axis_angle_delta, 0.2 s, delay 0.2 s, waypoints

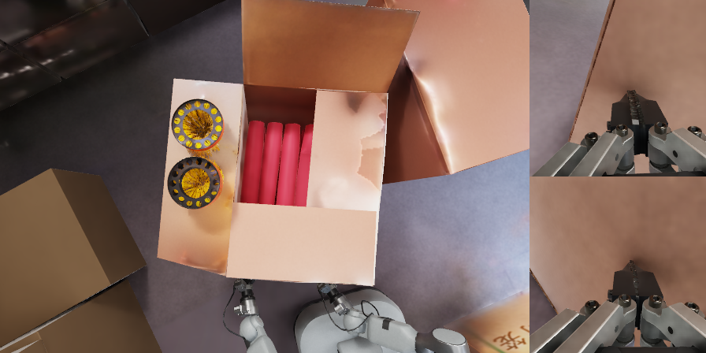R 374 118 378, 83 29 -47, 46 -83 30, 0. L 475 433 386, 88 -7 -47, 13 -92 38, 0. Camera 723 268 1794, 8 -2 -100, -24 -97 0

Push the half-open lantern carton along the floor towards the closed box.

right position: 0.6 0.1 0.4; rotation: 0.31 -0.80 -0.51 1.5
left position: 1.2 0.1 1.2; rotation: 0.08 -0.99 -0.08 2.8
